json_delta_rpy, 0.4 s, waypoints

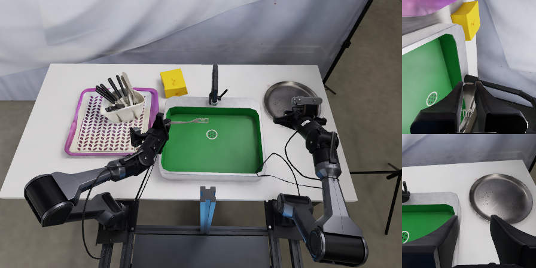R 287 -319 254, 79 0 -62, -4 -100 -5, 39. L 294 121 188, 85 -28 -44, 43 -13 90, 14. Camera -170 3 974, 47 -1 -88, -2 -100 0

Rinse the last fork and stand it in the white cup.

{"right": {"position": {"x": -1.7, "y": -16.7, "z": 7.9}, "rotation": {"roll": -2.1, "pitch": -0.4, "yaw": -2.1}, "grip": 0.41}, "left": {"position": {"x": 0.0, "y": 0.2, "z": -0.1}, "rotation": {"roll": 0.1, "pitch": 0.0, "yaw": 0.0}, "grip": 0.00}}
